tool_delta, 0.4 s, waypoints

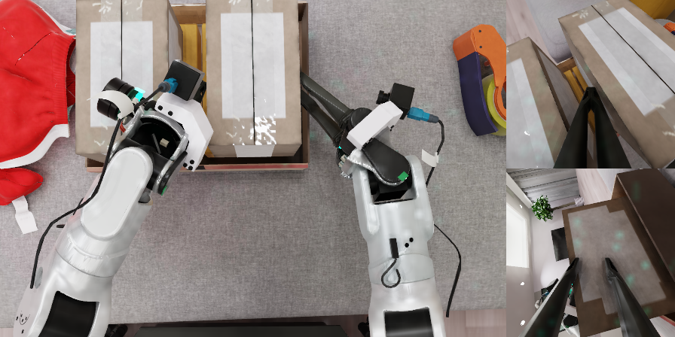R 77 690 112, -67 25 70, 2 95 -31, 36. L -52 687 112, 34 71 61, 88 -2 -47, 0. Camera 846, 2 100 2, 100 -2 0

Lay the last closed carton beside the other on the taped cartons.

R505497493500499500501 L501498496499501500500
